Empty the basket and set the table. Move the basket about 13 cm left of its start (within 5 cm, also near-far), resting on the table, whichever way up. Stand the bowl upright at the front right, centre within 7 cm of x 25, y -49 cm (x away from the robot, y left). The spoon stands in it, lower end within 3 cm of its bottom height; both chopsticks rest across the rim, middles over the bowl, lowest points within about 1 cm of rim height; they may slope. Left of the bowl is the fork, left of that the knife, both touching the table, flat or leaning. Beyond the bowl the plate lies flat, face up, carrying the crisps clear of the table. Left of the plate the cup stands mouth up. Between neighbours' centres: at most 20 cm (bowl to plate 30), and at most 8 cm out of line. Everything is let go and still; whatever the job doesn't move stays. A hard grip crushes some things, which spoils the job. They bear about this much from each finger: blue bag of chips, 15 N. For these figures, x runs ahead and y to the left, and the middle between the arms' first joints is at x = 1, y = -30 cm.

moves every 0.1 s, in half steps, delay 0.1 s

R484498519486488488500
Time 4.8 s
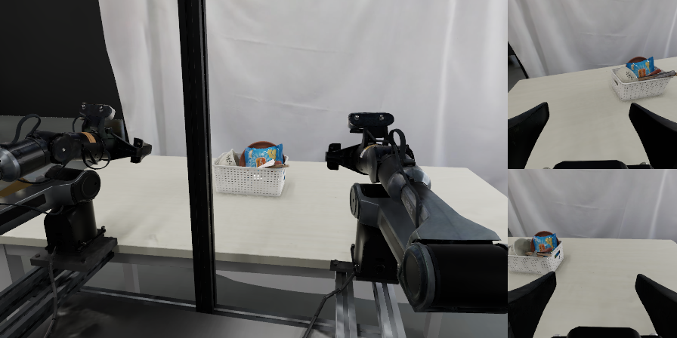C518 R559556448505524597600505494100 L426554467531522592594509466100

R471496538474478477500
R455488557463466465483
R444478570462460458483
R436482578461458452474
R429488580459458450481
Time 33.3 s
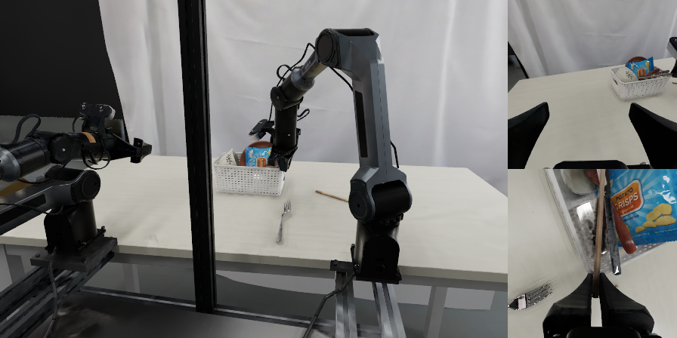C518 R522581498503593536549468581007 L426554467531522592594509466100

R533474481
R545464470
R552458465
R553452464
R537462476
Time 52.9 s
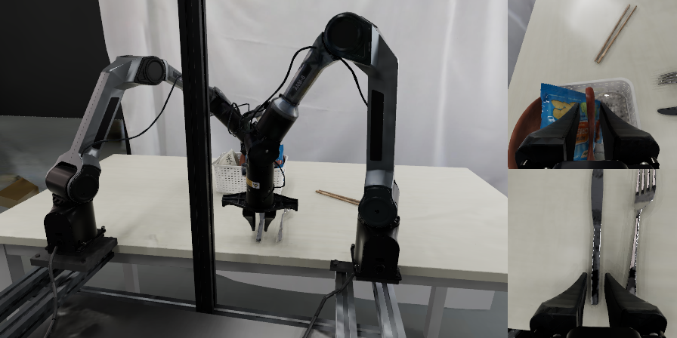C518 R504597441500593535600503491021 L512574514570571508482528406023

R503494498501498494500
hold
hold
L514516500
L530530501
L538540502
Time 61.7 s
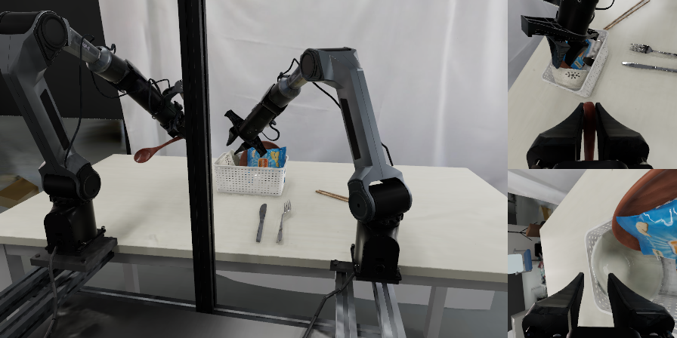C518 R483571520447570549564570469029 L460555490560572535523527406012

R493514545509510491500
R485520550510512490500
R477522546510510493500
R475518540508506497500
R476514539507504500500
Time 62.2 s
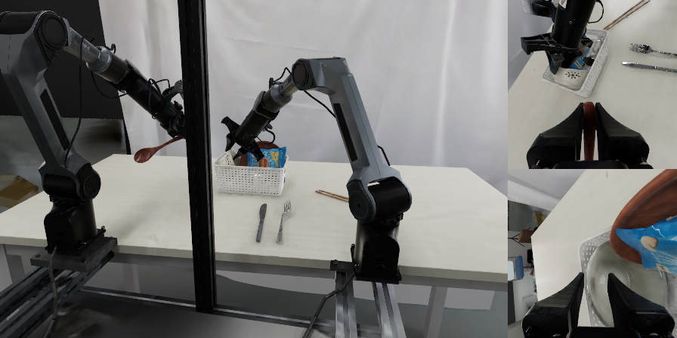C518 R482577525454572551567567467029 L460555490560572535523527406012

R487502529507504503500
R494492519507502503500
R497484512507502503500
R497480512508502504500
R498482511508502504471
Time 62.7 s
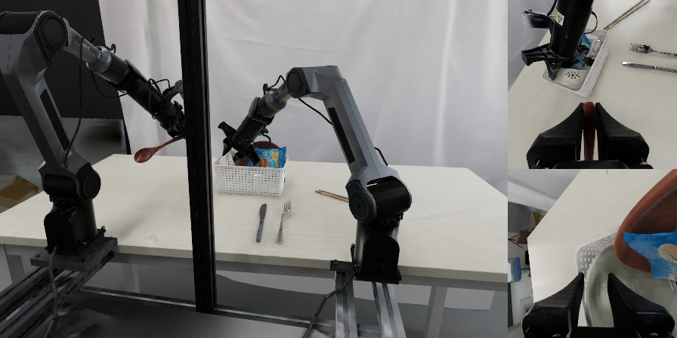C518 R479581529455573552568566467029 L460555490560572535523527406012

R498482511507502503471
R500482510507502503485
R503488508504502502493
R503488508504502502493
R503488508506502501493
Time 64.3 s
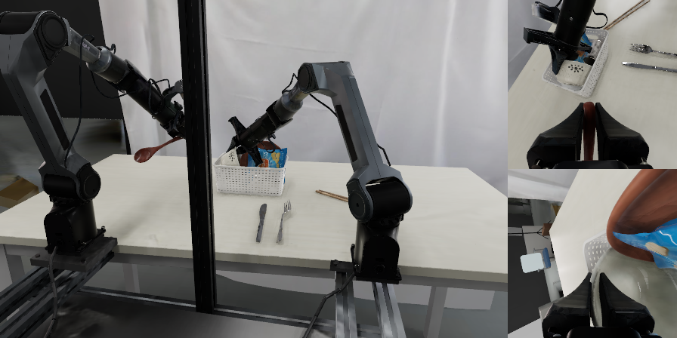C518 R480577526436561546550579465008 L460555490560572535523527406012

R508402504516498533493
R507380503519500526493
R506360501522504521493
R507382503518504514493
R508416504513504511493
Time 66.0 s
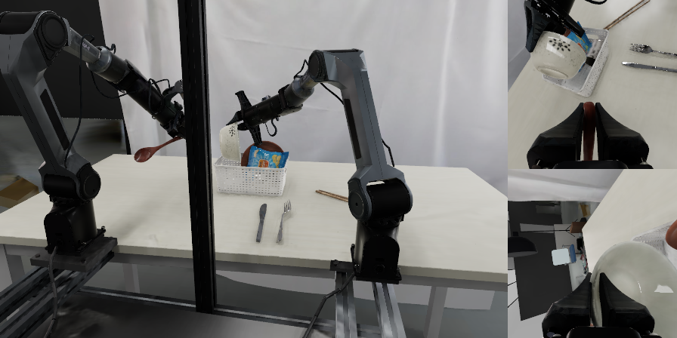C518 R481555526424542551533591475008 L460556490560572535523527406011

R501492502
R499492498
R499492498
R499492498
R499492498
R499492498
R499492498
R500494500
R500494500
R500494500
R500494500
R500494500
R498494501
R498494501
R498496501
R498496501
R498496501
R498496501
R514486475499502488493
R529478452495502476493
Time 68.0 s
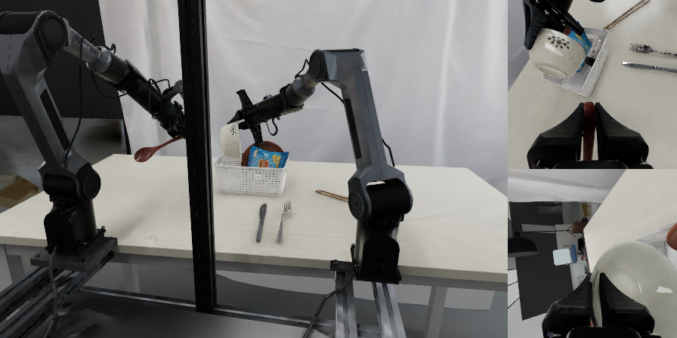C518 R482554526424541551533591476008 L460556490560572535523527406011

R529480452495502476493
R536490447493504470493
R542502442494504465493
R540510446494506467493
R544514444494506465493
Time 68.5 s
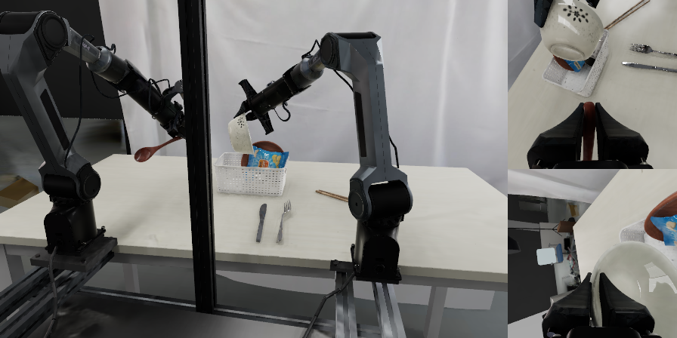C518 R488548515432555549548584473008 L460556490560572535523527406011

R545518439495506459493
R537518452496506466493
R540526449497506465493
R545534446498504462493
R538532453497504468493
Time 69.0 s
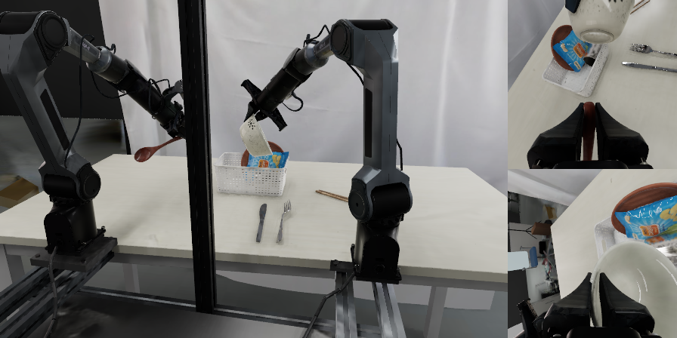C518 R496548505445569548563571470008 L460556490560572535523527406011

R539536455497504465493
R543542450499504464493
R535538460499502468493
R539544458500502466493
R542548455500500463493
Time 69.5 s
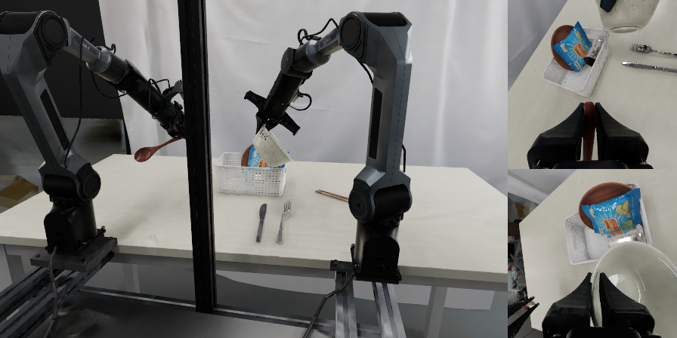C518 R505555492465582546578552466008 L460556490560572535523527406011

R536540462501500467493
R541546461500500466493
R543550457500500463493
R535544463501500467493
R538548460500500466493
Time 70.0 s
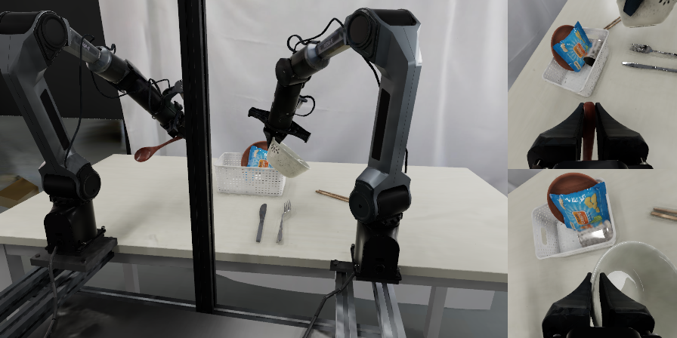C518 R513562483485588544587533464008 L460556490560572535523527406011

R541552458500500463493
R536546464501498467493
R539550462502498464493
R542554460501498460493
R534546466500496466493
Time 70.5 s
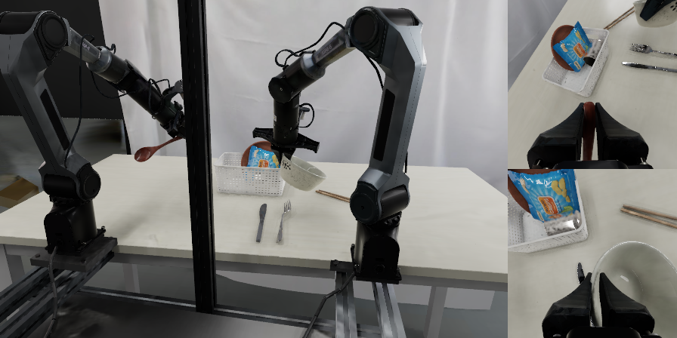C518 R521570474505590543592513463008 L460556490560572535523527406011

R537552466500498463493
R541560461500496458493
R536554467499496464493
R533556471499498464493
R528554477499496464493
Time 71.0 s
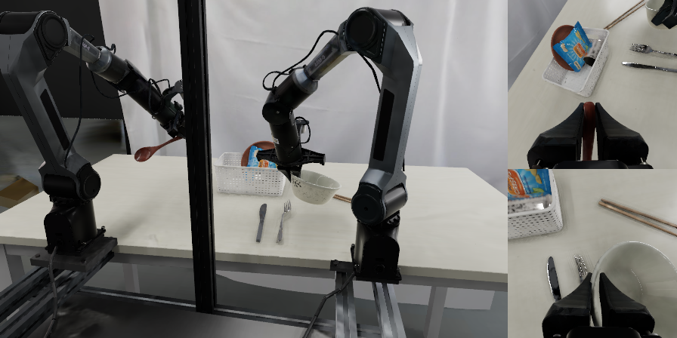C518 R527579467524587543592494462008 L460556490560572535523527406011

R529554479499496464493
R526542484501496470493
R522536489499496478493
R515534494500496483493
R514534495500494486493
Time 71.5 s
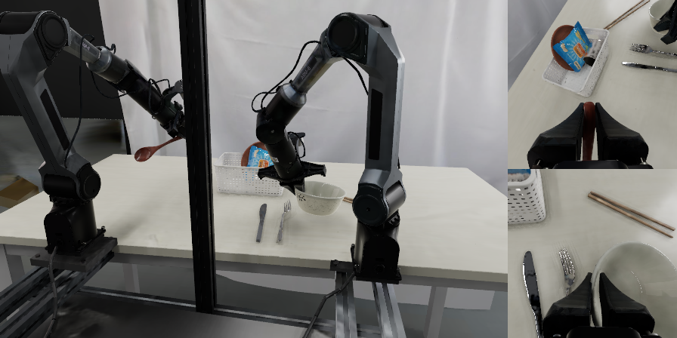C518 R530586464536583543590481461008 L460556490560572535523527406011

R511534495499494488493
R509532496497492490493
R508532497497492490493
R507532495497492490493
R507530495499492491493
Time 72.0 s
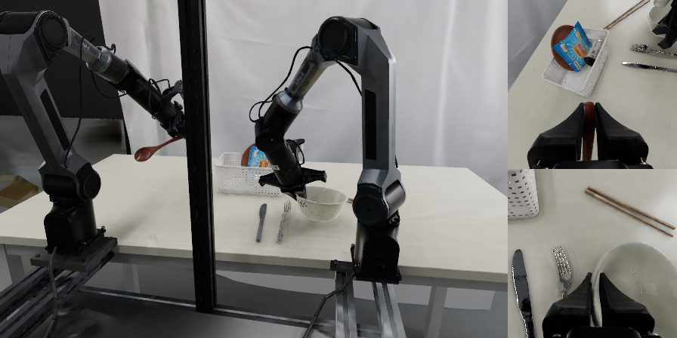C518 R531589463539581543589479460008 L460556490560572535523527406011

R507524495499492491493
R507518495497492492493
R507516495497492492493
R508516494497492492493
R508516494497492492493
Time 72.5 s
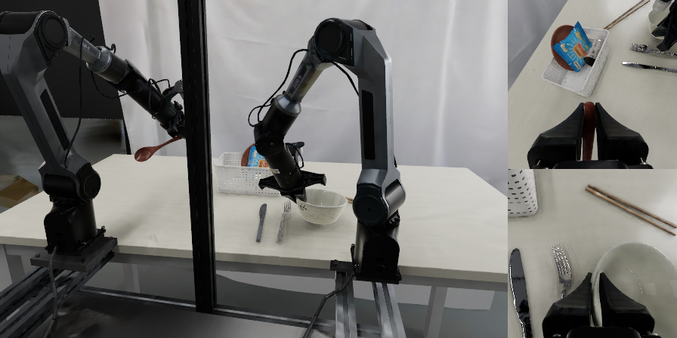C518 R531591463539581543589479460008 L460556490560572535523527406011

R508514494497492492493
R507514495497492492493
R507514495497492492493
R507514495497492492493
R507514495497492492493
R507514495497492492493
R508514497497492492493
R508514497497494492493
R507512495498494494493
R505510497498494494493
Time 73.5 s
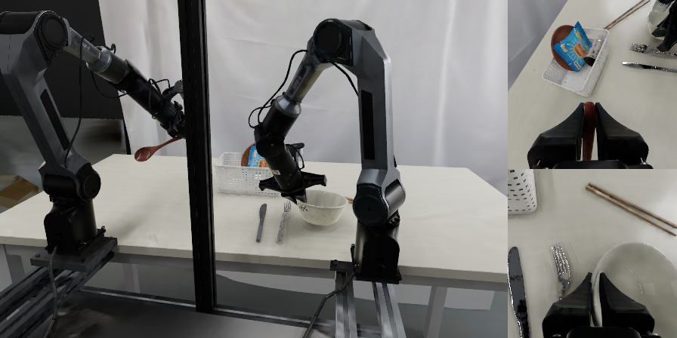C518 R531591463539581543589478461008 L460556490560572535523527406011

R505510497498494494493
R505508497498494494493
R505508497498496494493
R505508497498496494493
R505508497498496494493
R505508497498496494493
R505508497498496494493
R506506498499496496493
R506504498
R504502499
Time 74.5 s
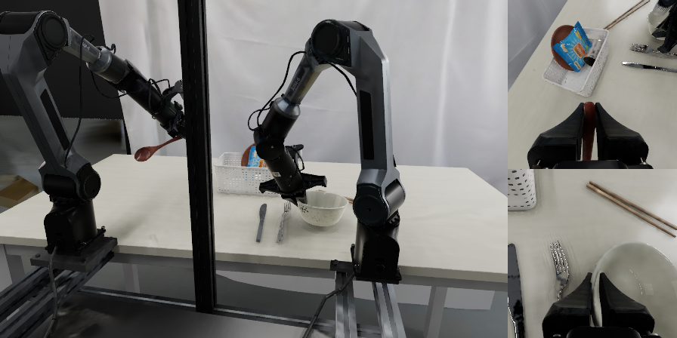C518 R532592463540581543590476463008 L460556490560572535523527406011

R500502500
hold
hold
R500502500500500500519
R500502500500500500519
R500502500500500500514
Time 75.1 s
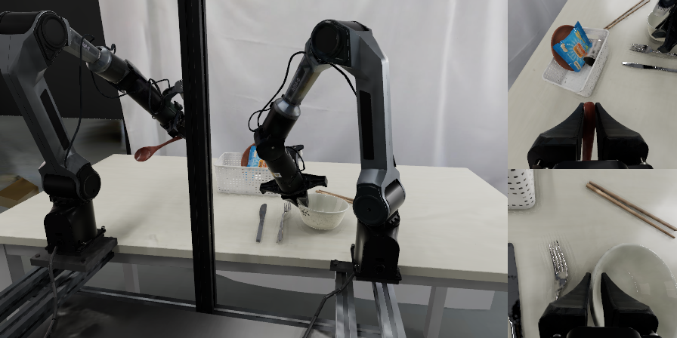C518 R532592463540580544590475463018 L460556490560572535523527406011

hold
hold
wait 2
R488476487
R477450475
R478432476492490503500
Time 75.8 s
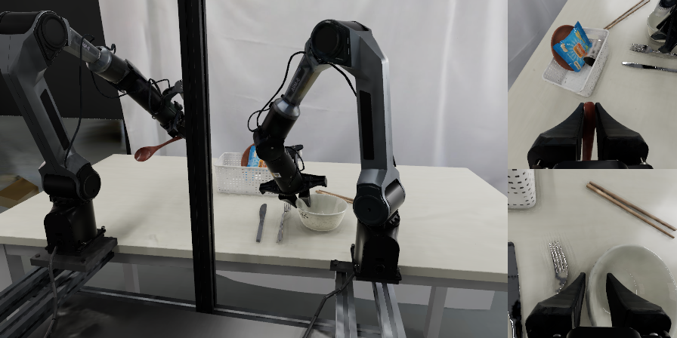C518 R531591462541580544590475463025 L460556490560572535523527406011

R484426484485482503500
R509440509475466503505
R531454529469458505505
R551470547468454503507
R552480556470452507505
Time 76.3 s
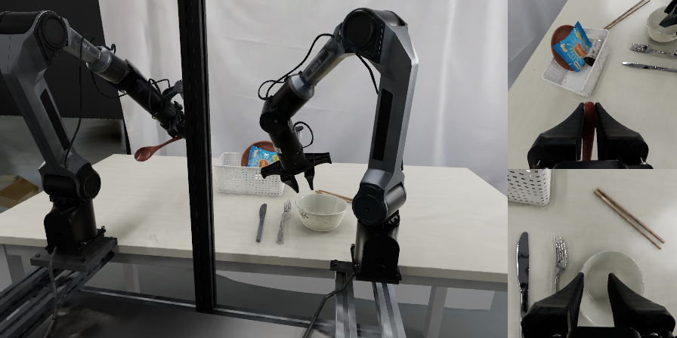C518 R533581462533586538594471483031 L460556490560572535523527406011

R551486562474450509508
R553488563477452509506
R554490565478452511507
R558492567481452511505
R565502567480450510508
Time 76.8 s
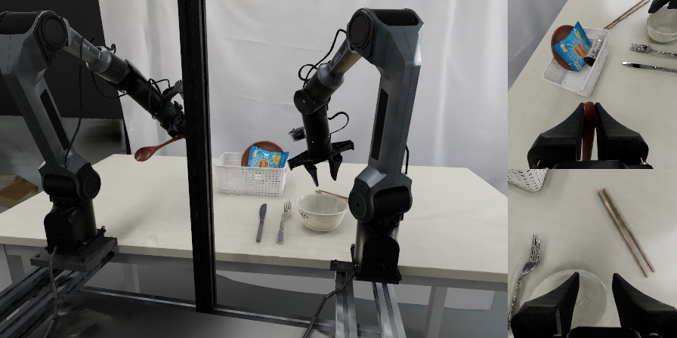C518 R547580471521595524595474519042 L460556490560572535523527406011

R571506568480448510506
R577514570477444512505
R585520570474440511500
R581532558470438514500
R572542549472438515500
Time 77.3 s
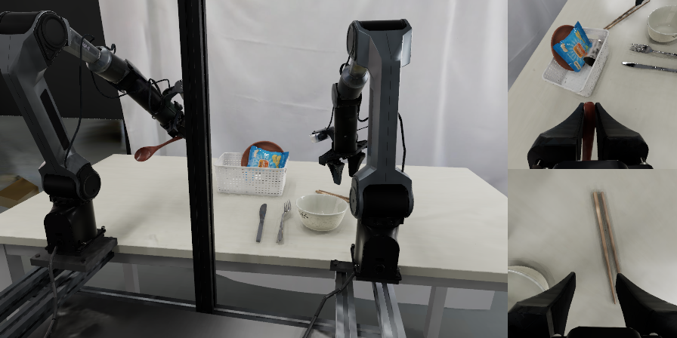C518 R564584484507599509582488556050 L460556490560572535523527406011

R542528531482456513500
R518510519493476507500
R503494510501494504500
R500490510
R498490511
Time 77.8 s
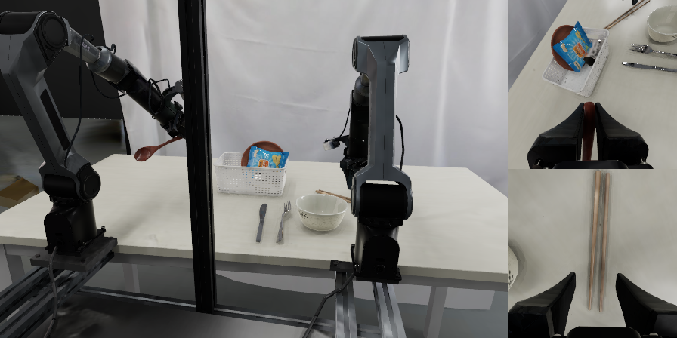C518 R571590487501600498567501574050 L460556490560572535523527406011

R498490511
R498490511
R498492511
R498492511
R499492508
R499494508
R499494508
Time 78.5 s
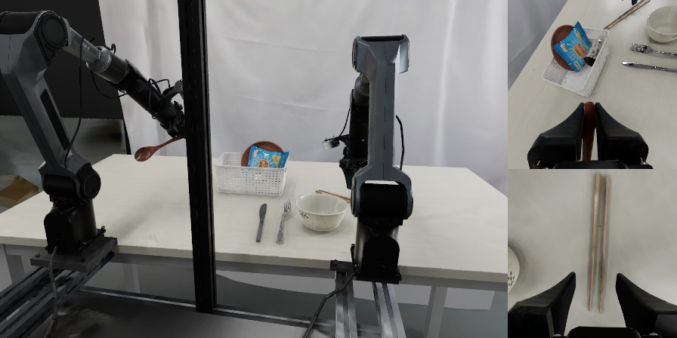C518 R571589487500600498567501574050 L460556490560572535523527406011

R499494508
R499494508
R499494508
R499494506
R501496504
R502496503
R501496502
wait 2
R506526501
R508552501
R507570500
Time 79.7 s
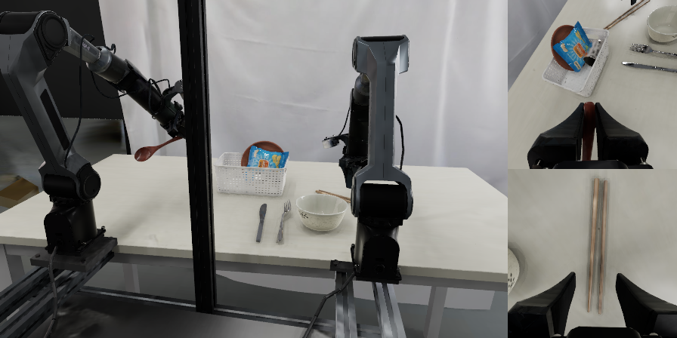C518 R571590488500600499567501574050 L460556490560572535523527406011

R509576499
R506568498
R506562501
R504542499
R503524498
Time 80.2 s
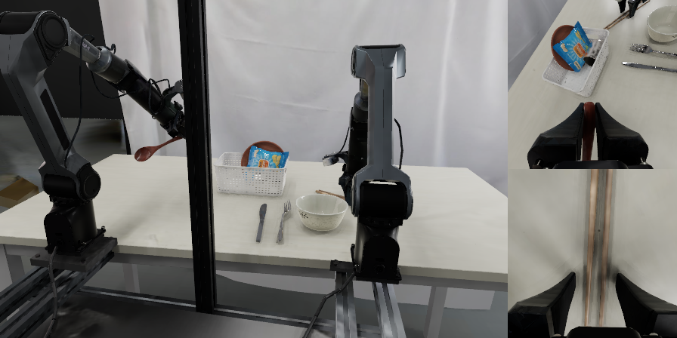C518 R571602488499600499567501574050 L460556490560572535523527406011

R503516498500502500460
R504516495500502500460
R503516493500502500464
R501516492498502501484
R501516492497502500489
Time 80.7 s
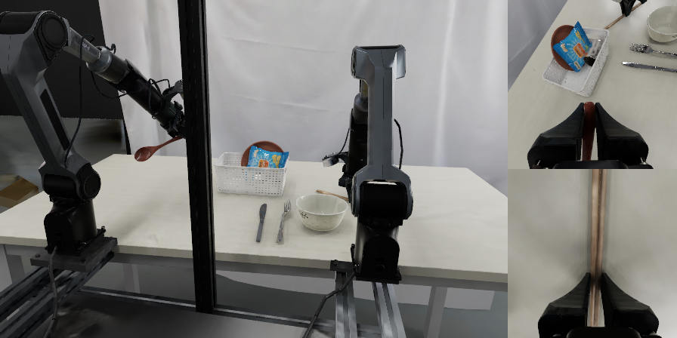C518 R571603489499600500567500574012 L460556490560572535523527406011

R501516492497502500489
R501516492497502500489
R503494490
R502472489
R501446492
R503424493
R504438499
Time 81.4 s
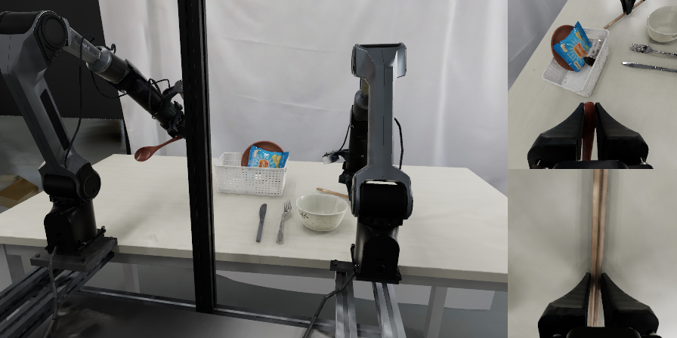C518 R571599488499600499567502574012 L460556490560572535523527406011

R504464499
R505486497
R505494497
R504494499
R504494499
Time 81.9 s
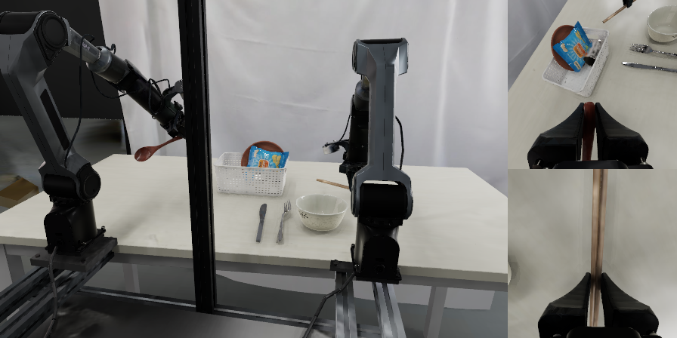C518 R571593488499600499567502574012 L460556490560572535523527406011

R504494499
R506494498
R504494499
R504494499
R504496499
R504496499
R504496499
R488488477502492499490
R471478452502482499490
R471482452500482500490
R464486450500476500490
R456484443499472498490
R452482436499470498490
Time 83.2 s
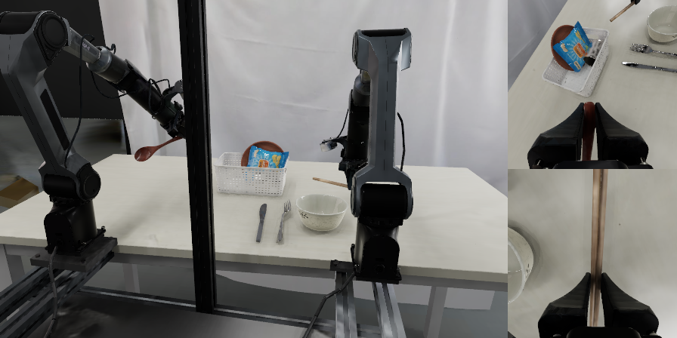C518 R567589480499600499561502579012 L460556490560572535523527406011

R448482434500468497490
R449482433502466499490
R452484433502466499490
R454486432500466500490
R452486429499466498490
